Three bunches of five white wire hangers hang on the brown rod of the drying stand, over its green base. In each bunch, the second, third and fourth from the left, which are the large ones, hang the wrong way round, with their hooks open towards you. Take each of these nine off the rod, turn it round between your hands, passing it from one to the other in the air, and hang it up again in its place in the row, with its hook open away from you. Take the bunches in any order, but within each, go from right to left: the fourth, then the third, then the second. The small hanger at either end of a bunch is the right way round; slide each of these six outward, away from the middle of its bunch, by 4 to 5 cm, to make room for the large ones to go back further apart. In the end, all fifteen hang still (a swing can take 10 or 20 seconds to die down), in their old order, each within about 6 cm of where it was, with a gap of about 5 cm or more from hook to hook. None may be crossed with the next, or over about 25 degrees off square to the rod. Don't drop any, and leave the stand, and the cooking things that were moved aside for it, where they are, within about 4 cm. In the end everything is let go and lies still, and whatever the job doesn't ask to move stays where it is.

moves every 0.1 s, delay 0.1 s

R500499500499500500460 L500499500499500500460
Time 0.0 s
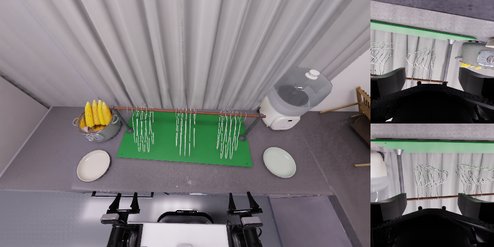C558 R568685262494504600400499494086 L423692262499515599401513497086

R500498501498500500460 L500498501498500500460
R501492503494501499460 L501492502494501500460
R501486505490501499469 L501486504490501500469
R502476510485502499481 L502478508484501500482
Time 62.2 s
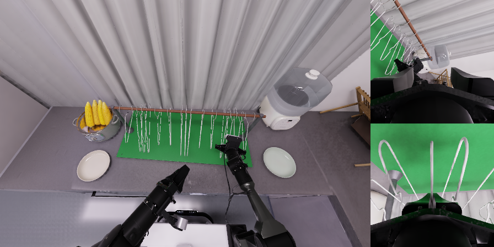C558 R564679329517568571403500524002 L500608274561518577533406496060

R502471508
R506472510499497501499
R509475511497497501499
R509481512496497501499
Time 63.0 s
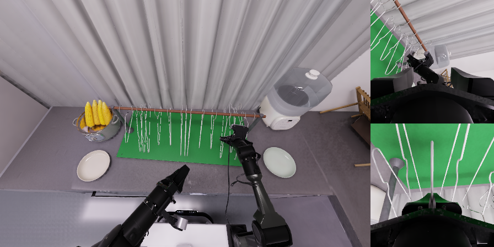C558 R569669335513575565402499521002 L500608274561518577533406496060

R502527507
R500527501
R499526500503500501499
R498520495505500500499
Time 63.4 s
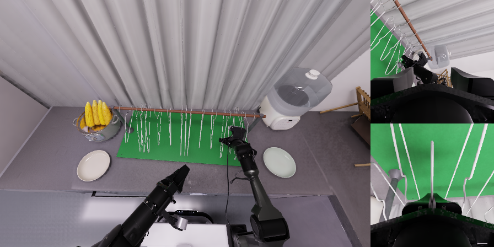C558 R569679334513579560402500521002 L500608274561518577533406496060

R496513492506500500499
R493507487507499500499
R492505484507499500499
R490501477507499500499
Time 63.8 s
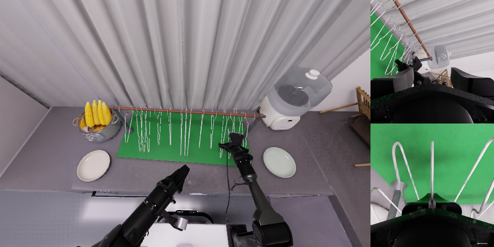C558 R570687328515577561403501523002 L500608274561518577533406496060

R490499471507499499499
R490497462507499498499
R491496456507499496499
R495497447508499493499
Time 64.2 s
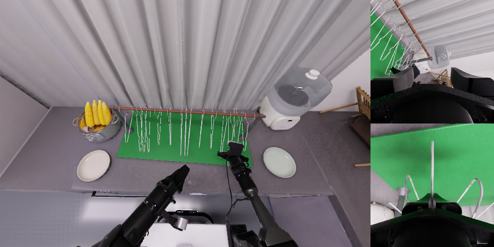C558 R567687315517574565403503523002 L500608274561518577533406496060

R498498440508499491499
R500498437511498489499
R502497436513498488499
R506496442517496487499
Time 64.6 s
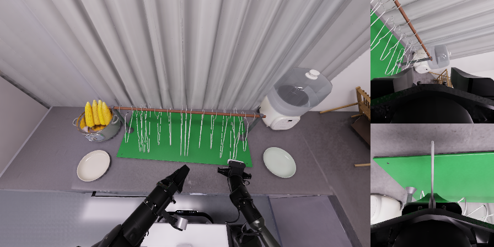C558 R565685293521563575402508520002 L500608274561518577533406496060

R511494448519495486499
R517491461520495484499
R521488471521496481499
R523479484522496477499
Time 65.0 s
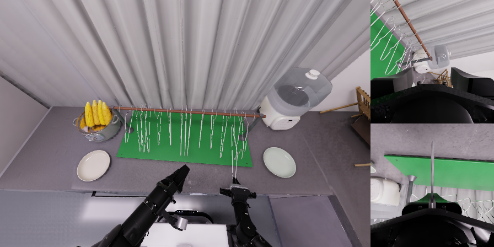C558 R566682276515543589401511512002 L500608274561518577533406496060

R523470492525497475499
R517457501524499468499
R512447507523501463499
R501439513518500457499
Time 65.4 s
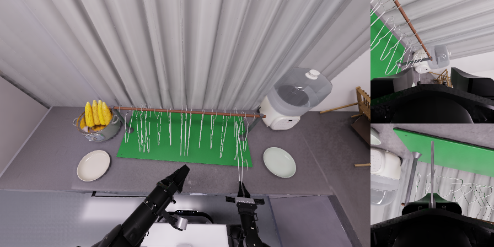C558 R570673274514518597404528508002 L500608274561518577533406496060

R491435517514498453499
R477434521508494453499
R466437523503490454499
R459439525502487456499
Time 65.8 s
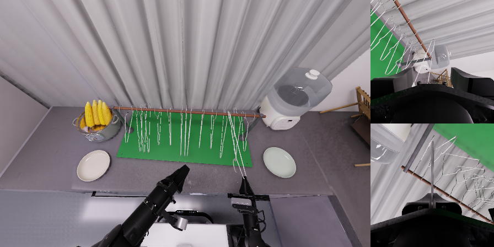C558 R565653278507502600422562505002 L500608274561518577533406496060

R457442525502486458499
R459450525503488463499
R462457525504490467499
R470470523504493474499
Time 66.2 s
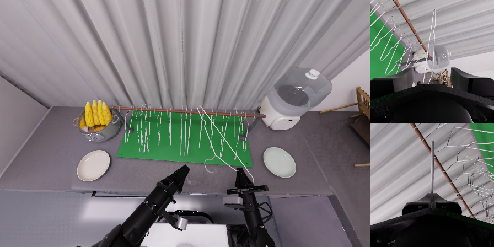C558 R553633283490495599450586499002 L500608274561518577533406496060

R476479520503495480499
R484490517501498487499
R489496514500499491499
R494502513499501494499
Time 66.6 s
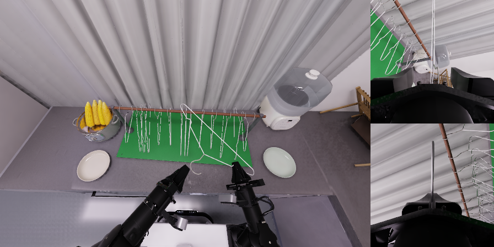C558 R548626285482492598463593501002 L500608274561518577533406496060

R495505512498502496499
R496506512497502497499
R496506512497502497499
R497506512497503497499
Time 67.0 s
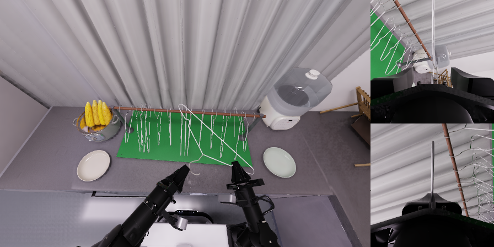C558 R548626285481492598465594501002 L500608274561518577533406496060

R497507512497503497499
R498506510498502498499
R500503506
R502500502
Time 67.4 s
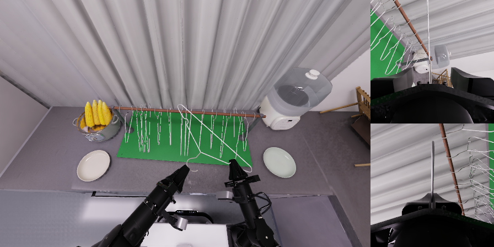C558 R546628288482495598467594499002 L500608274561518577533406496060

hold
hold
hold
hold
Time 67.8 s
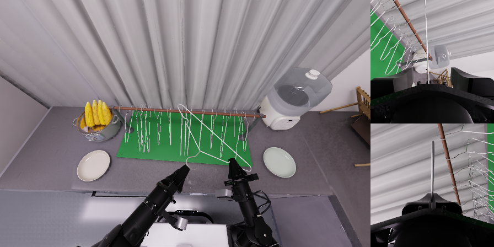C558 R546628289483496598468595499002 L500608274561518577533406496060

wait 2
L501502502
L502503503498500500500
L507507509496499500500
L511511514493499500500
L517514521494499500500
L521514524496500501500
L521510523
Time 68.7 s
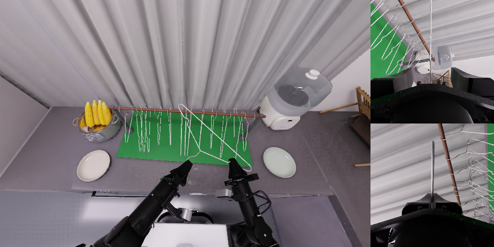C558 R546628289483496598468595499002 L504612280559524577534406502060

L520505521
L515501514501501498466
L510497508501501497466
L505495502501501497460
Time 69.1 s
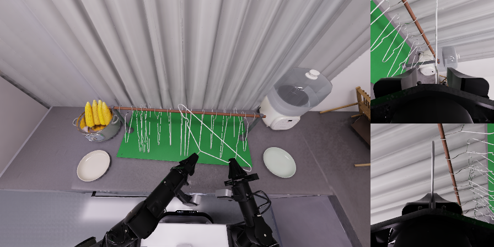C558 R546628289483495598468595499002 L510616286559525577536407503029

L501493500501501496471
L499493499501501497485
L498498499
L498498499
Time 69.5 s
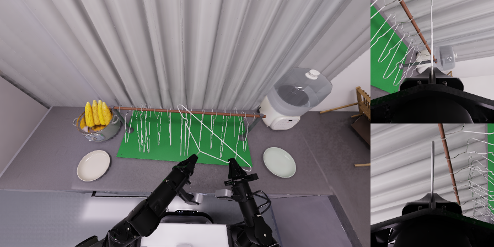C558 R546628289482495598468595499002 L510614286560523577534406501002

L498498499
L498498499
L498499499
L498498500
L498498500
L498499499
L498499499
L499499499
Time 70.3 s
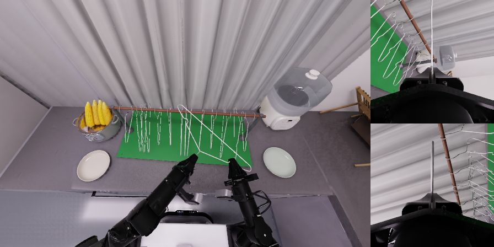C558 R546628289482495598468595499002 L510614286560523576534406502002

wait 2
R500500500500501500540
R500500500500501500540
R500500499500501499540
R498502498500500497528
R496501494500499497514
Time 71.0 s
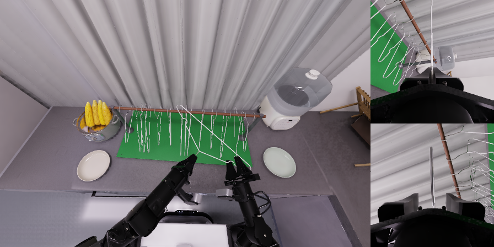C558 R547628289484495599465594499050 L510614286560523576534406502002

R496500489
R496501485
R497502482
R497502482500501497500
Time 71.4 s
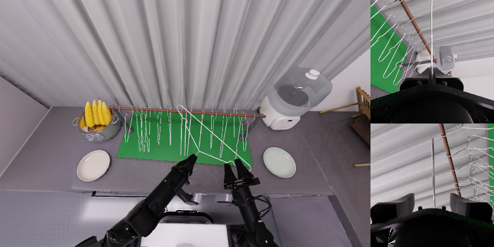C558 R545627284482494598465594499059 L510614286560523576534406502002

R497503483500502496500
R497503486500502496500
R498502490501502495500
R498501494502501495500 L500500501494498493499
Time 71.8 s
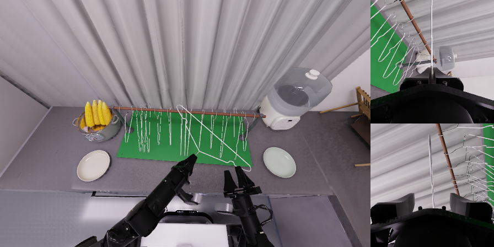C558 R544627278483497598464593497059 L510614286560523576534406502002

R498500497502501495500 L500500501489496486499
R497499499503501495500 L500500501477492471499
R497499500503501495500 L500500500467489459499
R496500501503500495500 L500500501459486449499
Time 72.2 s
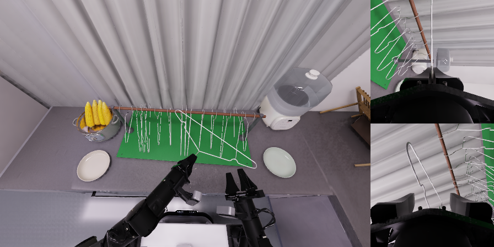C558 R546627276484496599463593497059 L510614286560523577515403518002

R496500501502500495500 L500501501455484444499
R495500501502500495500 L500501500452483441499
R495500501502499495500 L500501500452483440499
R496501501502500496500 L500501500452483440499
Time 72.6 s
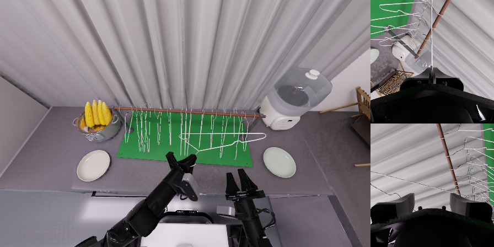C558 R546626276484495599464593499059 L509614287558525577446441560002

R496503501501500497500 L500501500452483441499
R496503501 L500501500452483441499
R498503501 L500501500452483441499
R499502500 L501501500453483442499
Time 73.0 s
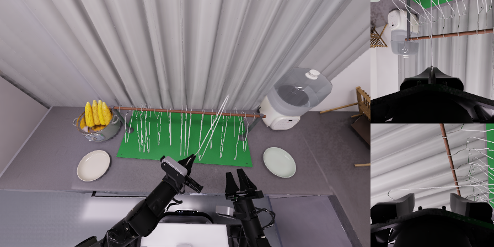C558 R545626277484494599466594500059 L509615287558527577419512558002

L501501500454484443499
L501500500458485448499
L501500500462487453499
R501501502499500500500 L501499500473490466499
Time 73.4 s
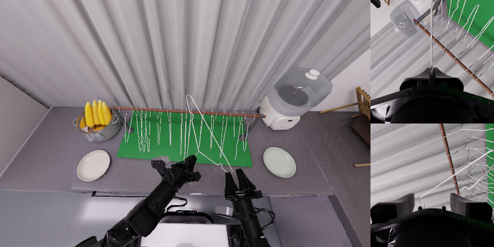C558 R545626276483494598467594500059 L509616286560528575446583512002

R500502503 L500499500481493476499
R497503506497499501500 L500499501491496488499
R495505509495499502500 L500499501497498495499
R496505513495498502500
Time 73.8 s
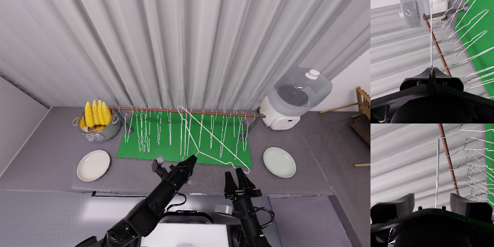C558 R544628278484497599467594498059 L509616286561528574465594493002

R497502515496498503500
R499499516498498502500
R501497516
R502496514
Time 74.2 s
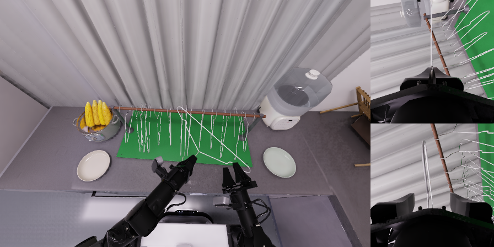C558 R544630283484500599467594494059 L509616286561528575466594493002

R501495512501498502500
R500494507501498503500
R500493504501498503500
R500492500501498504460
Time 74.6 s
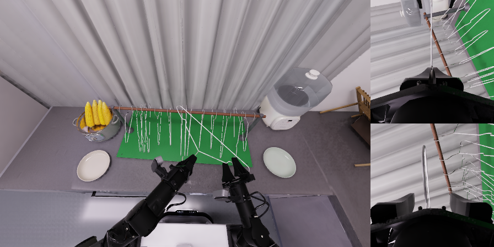C558 R544631288484501599468595494059 L509615287560527575465593494002

R501491498501498504460
R501492497501499504460
R501492497501499504474
R500492497501499504489
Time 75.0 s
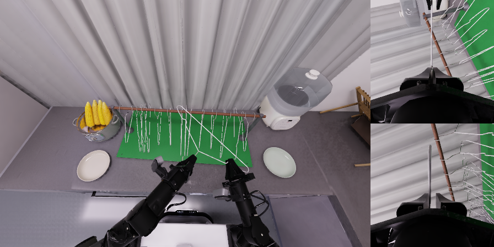C558 R545631289484500599468595495007 L509616287560528575463593495002

R499494497500499503500 L500497500
R499495498 L500498500
R499497498
R499498499
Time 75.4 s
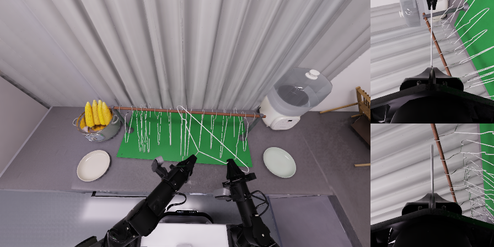C558 R545630288484500599466594494002 L509616287560528575464593494002

hold
hold
hold
L500499499500500500540
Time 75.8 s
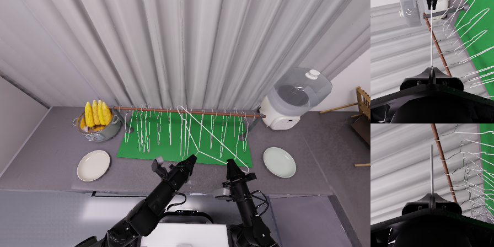C558 R545630288484500599466594494002 L509616287560528575464593494002

L500499499500500500540
L498500498500500500540
L496501497499500501528
L491499491499500501514
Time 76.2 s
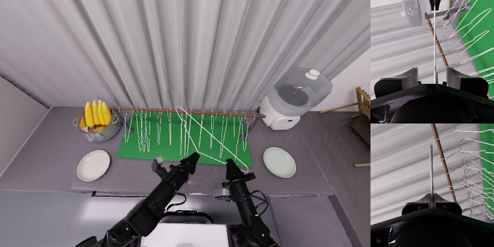C558 R544630288483500599466594494002 L509615286561526575466594495056

L485498484
R501501499499500504499 L480497477
R501503498498500508499 L477499473498499503500
R505510496494502514499 L479502475498499503500
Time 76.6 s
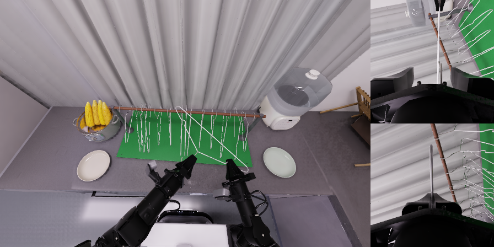C558 R544630288483501599464593493002 L504610280562524575468595496059

R509517493490504518499 L481504478497499504500
R514524488486506526499 L487508485497499504500
R516528484483507533499 L492511491497499505500
R515528480480508541499 L497513497497499505500
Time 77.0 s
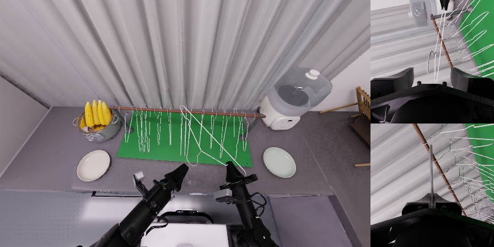C558 R546635285485509599441579484002 L498607273562523575469595497059

R513527477479509546499 L501514500497499505500
R511522476479509549499 L502515501498499505500
R509515475481509550499 L503514501498499505500
R507507478483509548499 L502514502498499505500
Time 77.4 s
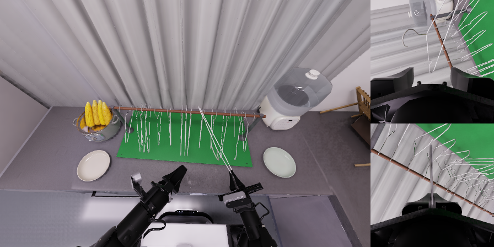C558 R548641278486524596411540477002 L497607273562524575468595496059

R506502480484510547499 L502513502498499504500
R505499485486511543499 L502512502498499504500
R505499489486512541499 L502509501498499503500
R503499492487512537499 L502505501
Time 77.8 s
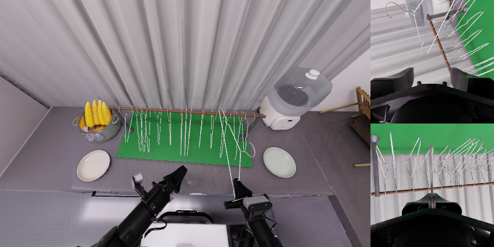C558 R551641271483534593402485487002 L497610273561526575466594495059

R501499495487512534499 L502503501
R498501499487511529499 L502502501
R494503501488509525499
R489513511488506513499
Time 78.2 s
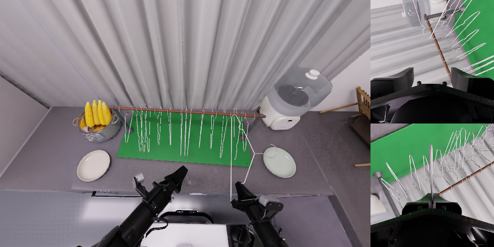C558 R554641268481544588418444510002 L498611273560528575465593494059

R486521520489504503499
R490528536493501489499
R495532547497498480499
R504532558500496473499
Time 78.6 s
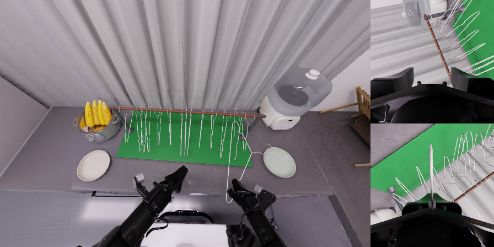C558 R553649276490555583417449523002 L498611273560528575465593494059

R511532564501495470499
R517525568503493469499
R522519570504492469499
R522514567504492473499
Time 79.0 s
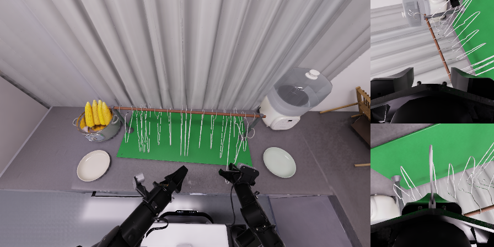C558 R558662297506559581405480522002 L498611273560528575465593494059

R520507562505493478499
R513500555505494488499
R507496549506496496499
R503495541507497500499
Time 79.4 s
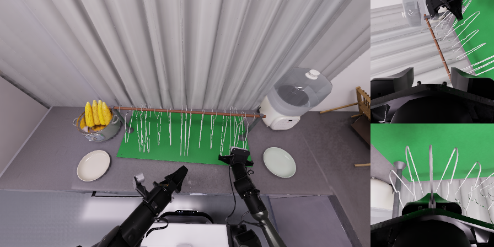C558 R564668316514558580402499518002 L498611273560528575465593494059

R501495535507498502499
R498502527506499502499
R497508521504499501499
R497511514503499501499
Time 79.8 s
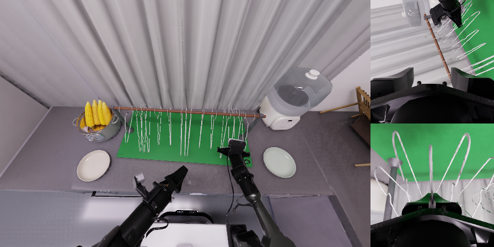C558 R565673325515559580402500518002 L498611273560528575465593494059

R498512509502499501499
R499509504501500501499
R500508501501500501499
hold
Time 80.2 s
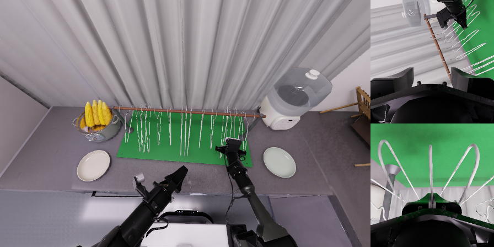C558 R565682329517561577402502520002 L498611273560528575465593494059

R499493498503499502499
R499490497503498502499
R499490497503498502499
R499489497503499502499
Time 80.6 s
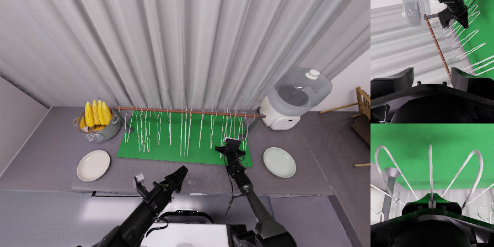C558 R565683329517562577402501520002 L498611273560528575465593494059

R499490496503499502499
R499490496503499501499
R500491497503499501499
R500492499
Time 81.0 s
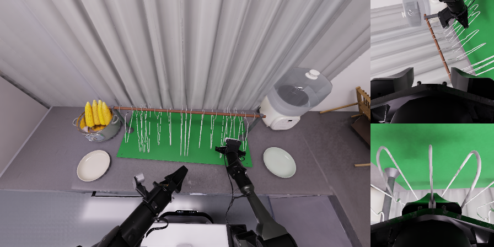C558 R565682329516561577402500520002 L498611273560528575465593494059

R499495500
hold
hold
hold
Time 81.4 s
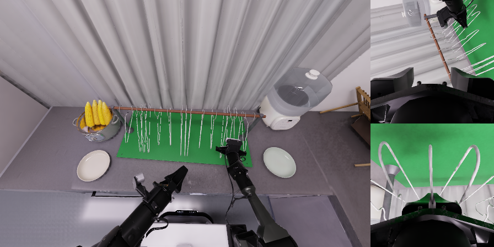C558 R565681329515560579402500519002 L498611273560528575465593494059

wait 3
R500501500
hold
R500503501
R500505502499500500499
R500507502498500500499
R500510502
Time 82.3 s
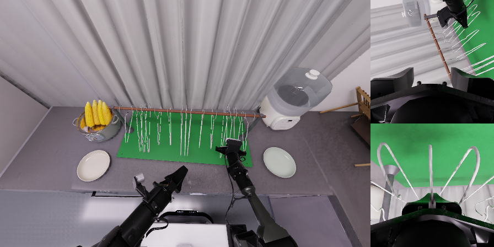C558 R565681329515560579402500519002 L498611273560528575465593494059

R500509502
R500508502
R501506501498501499514
R501506501498501499512
